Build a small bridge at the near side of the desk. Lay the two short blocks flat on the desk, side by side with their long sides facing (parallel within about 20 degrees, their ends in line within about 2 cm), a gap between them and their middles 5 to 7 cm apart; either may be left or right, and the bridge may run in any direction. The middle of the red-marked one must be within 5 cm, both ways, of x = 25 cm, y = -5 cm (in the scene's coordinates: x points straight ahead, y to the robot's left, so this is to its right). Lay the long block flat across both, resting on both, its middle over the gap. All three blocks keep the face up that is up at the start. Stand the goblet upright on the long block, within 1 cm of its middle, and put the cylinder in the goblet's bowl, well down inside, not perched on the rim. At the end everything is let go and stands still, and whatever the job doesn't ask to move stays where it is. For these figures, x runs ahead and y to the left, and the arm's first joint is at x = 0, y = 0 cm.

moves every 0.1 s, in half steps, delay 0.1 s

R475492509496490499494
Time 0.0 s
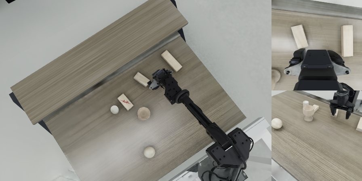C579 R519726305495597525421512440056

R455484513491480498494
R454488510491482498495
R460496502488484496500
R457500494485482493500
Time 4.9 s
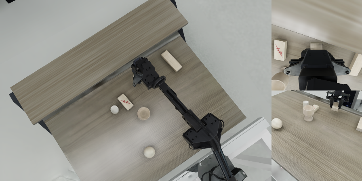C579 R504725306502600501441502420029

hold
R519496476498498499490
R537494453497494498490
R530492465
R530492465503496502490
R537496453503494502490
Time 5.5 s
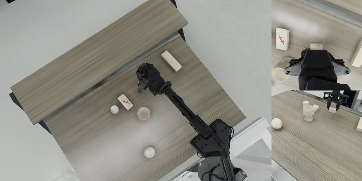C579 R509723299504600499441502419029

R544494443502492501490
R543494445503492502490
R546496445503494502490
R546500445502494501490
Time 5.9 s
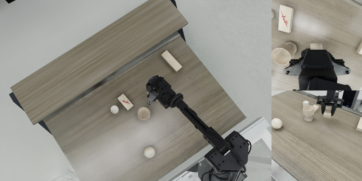C579 R518723288503600500444502417029

R545502446502492501490
R546504445502492501490
R544506448502494501490
R542506447502494501490
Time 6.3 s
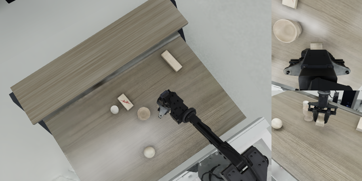C579 R526724277504600499448501415029

R541508448502494501490
R531508463502494501490
R525510471502494501490
R523514475
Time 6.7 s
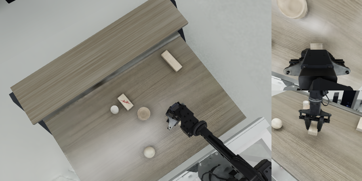C579 R533725268504600499450501413029

R520514475502496501490
R511518486
R506522492
R502522497
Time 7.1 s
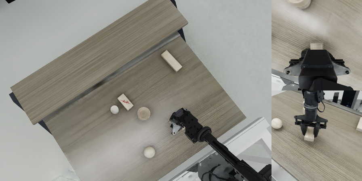C579 R536727264503600500451502413029

R502522497498496499490
R504522498
R504516498
R502514501
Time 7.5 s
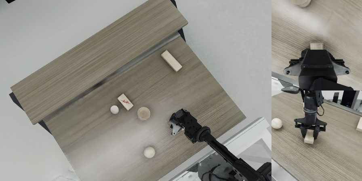C579 R536730264503600500452502412029

R498518503503498502490
R499516502
R501510498500498500520
R503506500500498500520
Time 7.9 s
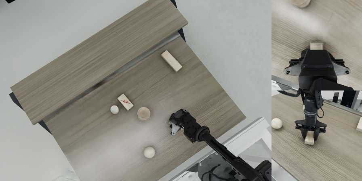C579 R536731265502600501452502412031

R503506500500498500515
R501506498
R501506498
R501504498
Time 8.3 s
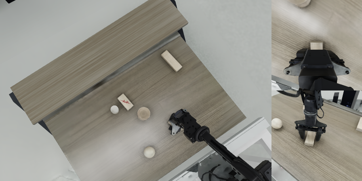C579 R536732265502600501452502412046

hold
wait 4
R492466507503504505500
R484432510508508509500
R455410518510512516500
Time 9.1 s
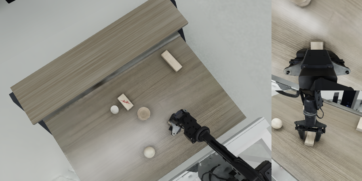C579 R536730264502600502453502412046

R427402529514516521500
R411416526511516521500
R404430521510516520500
R412450518509512517500
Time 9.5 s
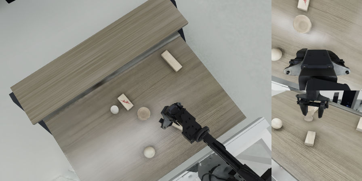C579 R524713271490599512442504418046

R421468517509508512500
R426476516508510509500
R428496514508510509500
R429518513507510508500
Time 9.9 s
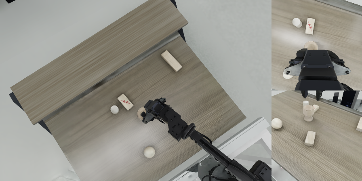C579 R509707275482597519435503424046

R436524511505508507500
R453538504508508506500
R469546501508506506500
R478546498505504504500
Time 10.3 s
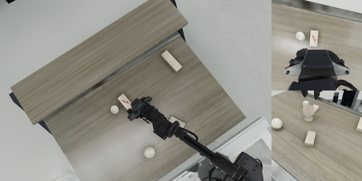C579 R498712278478594526430503429046

R487542497503506502500
R488532496
R494518495
R491514498505502504500
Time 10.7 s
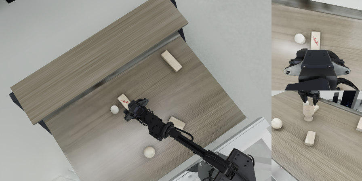C579 R496719278477593529427503431046

R492514501507504508500
R493516499505504507500
R493514499505504504500
R493514499505502504500
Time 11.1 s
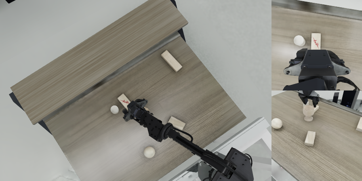C579 R495722279474591533426503433046

R490512500505502507500
R494510498503502505500
R498508496
R498502496
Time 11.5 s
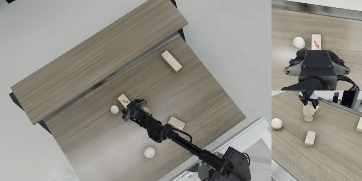C579 R494724279472589536425503434046

hold
hold
hold
hold
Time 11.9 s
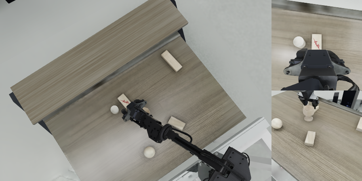C579 R493724279472589536425503434046

hold
hold
hold
R498478503
R497456508
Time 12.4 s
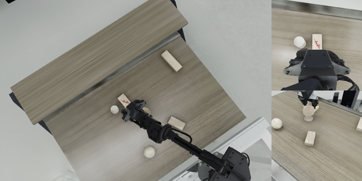C579 R493724278472589536425503434046

R501498506
R499536507497504500500
R505552507495504496500
R498544509497502498500
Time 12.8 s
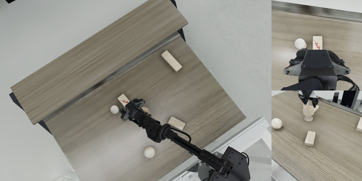C579 R492725279472589536425503434046

R488530519503500502500
R488520519
R494516513
R497506510500502503472
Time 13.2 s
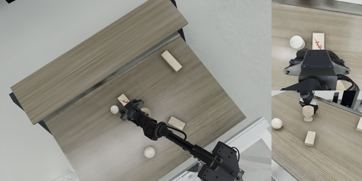C579 R491732280473589535425503434046

R500500510500502503472
R504500508500502500481
R502498507500502500490
R502498507500502503490
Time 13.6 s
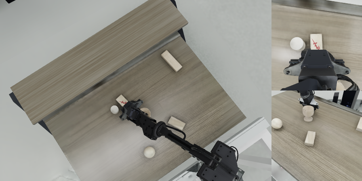C579 R491732280472589536425503434029

R503498510500502503490
R494484518
R483468528
R482462529500502500490
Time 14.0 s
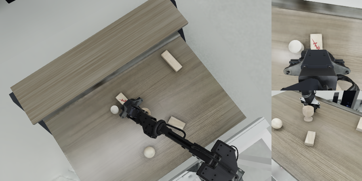C579 R490730283471588537425503434029

R490468525497502498490
R497484513
R501494506
hold
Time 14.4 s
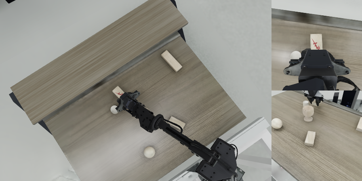C579 R488725287471589537424503435029

hold
hold
R507462498502496501490
R511424499505492504490
R535426494503492505490
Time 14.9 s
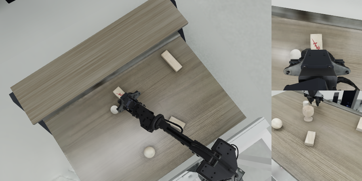C579 R489723286472589535426504433029

R557448486500492503490
R573468481497494498490
R555480485
R555486488500494500490
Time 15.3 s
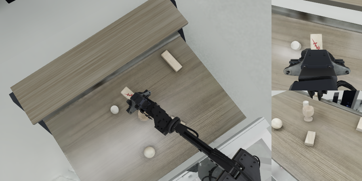C579 R498713284469589534430503428029

R566496483498490499490
R578500485499492502490
R551494497
R551498497502498504490
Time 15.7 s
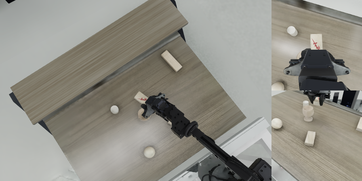C579 R510713281468590530436503423029

R560508489502492501490
R574514487500494500490
R551506497
R551508497502500504490
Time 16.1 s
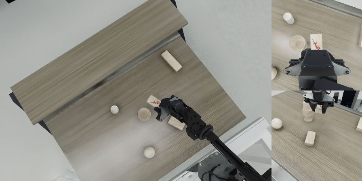C579 R521715279467590527440502420029

R559514493503492502490
R574522490500494500490
R573524491499496502490
R574526490499496502490
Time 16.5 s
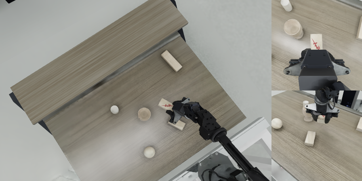C579 R532719276464590524447502415029

R560522491499498502490
R552524492497500500490
R543526491497498500490
R537526491494498501490
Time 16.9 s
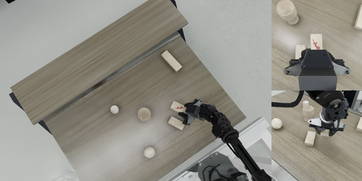C579 R543723275462590523451502413029

R526518493
R518520494
R512522494497500500490
R510522497
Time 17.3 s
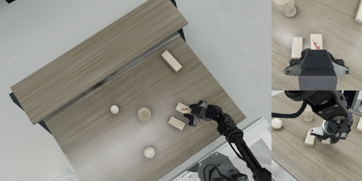C579 R547727274461590521453500412029

R508518499500500500490
R507516498
R506516499503502500490
R502516504
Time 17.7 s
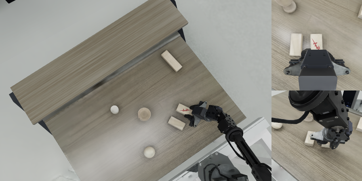C579 R548730274460589521454500411029

R503514502501502498490
R503508500501502498520
R503504500501502498520
R501504498501500498515
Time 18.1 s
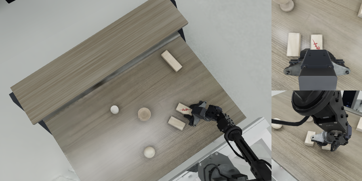C579 R548731275461589522453501412039

R501504498
R502504497
hold
hold
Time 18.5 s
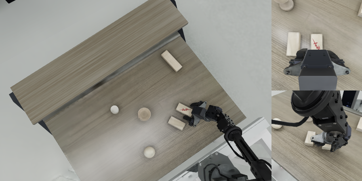C579 R549732275461589522453501412046

hold
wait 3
R496468515502502497500
R492434529507504495500
R484440553503504492500
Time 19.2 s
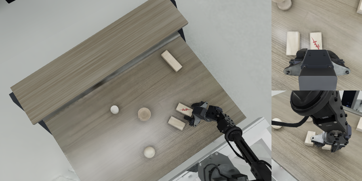C579 R550730275464590523450501414046

R475464567497506488500
R474484569490508484500
R478494541490504490500
R478498544490504490500
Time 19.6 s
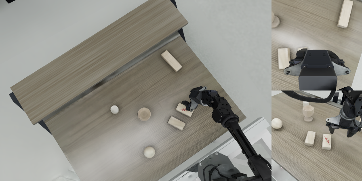C579 R546722288472593524444504417046

R478498557488508486500
R476498570490510484500
R481502544491504488500
R481502544493504489500
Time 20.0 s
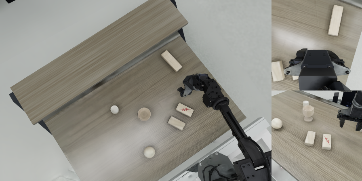C579 R543721299480596520438503421046

R478502557490510487500
R474502571490512484500
R483506545491506488500
R482512539492506491500
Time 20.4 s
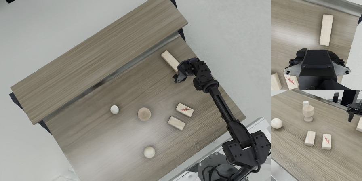C579 R539721310488598515433503426046

R483508540489508489500
R483510545491508488500
R486512534493506489500
R489510527493504492500
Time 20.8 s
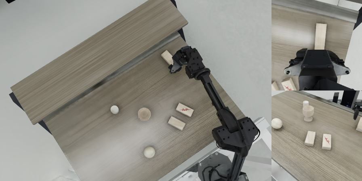C579 R537723318494599510429503429046

R492506517495504493500
R493506512493504492500
R494504511493504492500
R493506512493504492500
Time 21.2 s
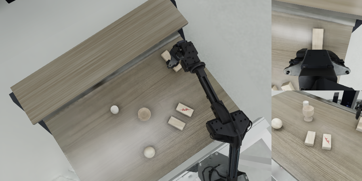C579 R535724322497600506427502431046

R493506509493504492500
R493506512493504492500
R493506509493504492500
R495504506498504493500
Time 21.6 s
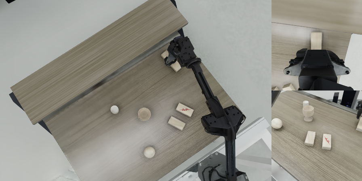C579 R534725325500600502426501433046

hold
R498496499
R498496499
R498496499
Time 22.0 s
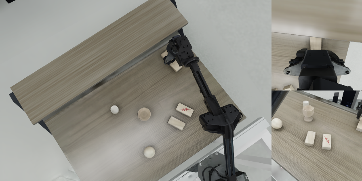C579 R534726325502600501425502434046

hold
hold
hold
hold
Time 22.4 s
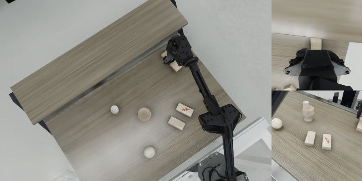C579 R534726325503600501425503434046

hold
R501520496498500499500
R501542493497500498500
R499544494
R500540497
R499526502502498501500
R499516504
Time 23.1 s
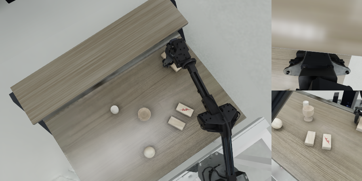C579 R534732325504600499425503434046

R500510503503500502470
R499508502502500501470
R500504500500500500481
R500502500502498501488
